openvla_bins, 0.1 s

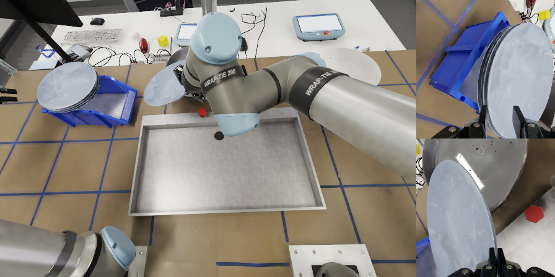R -65 -159 551, -26 -2 96, 69 70 20, 5. L -705 -155 595, 58 -13 80, 52 -69 -49, 31. Camera 687, -6 -41 -91

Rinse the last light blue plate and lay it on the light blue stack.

137 114 130 124 132 133 0 128 128 128 128 128 128 92
